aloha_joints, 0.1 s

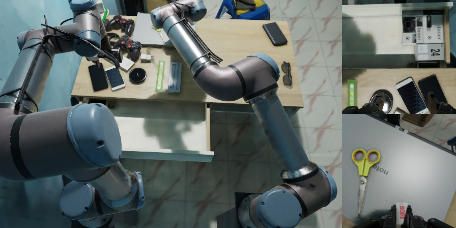R joints -61 -158 -23 -78 89 186, 880 26 78, 16 7 -99, 41 -91 0, 18. L joints -76 -94 -104 -73 90 16, 520 300 213, 0 0 -100, 3 100 0, 72. Camera -84 -6 997, 45 4 -89, 5 -100 -2
[-1.331, -1.639, -1.811, -1.267, 1.574, 0.282, 0.82, -1.063, -2.759, -0.404, -1.365, 1.554, 3.238, 0.21]

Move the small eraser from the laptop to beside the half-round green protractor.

[-1.331, -1.639, -1.811, -1.267, 1.574, 0.282, 0.83, -1.085, -2.561, -0.755, -1.210, 1.558, 3.216, 0.00]
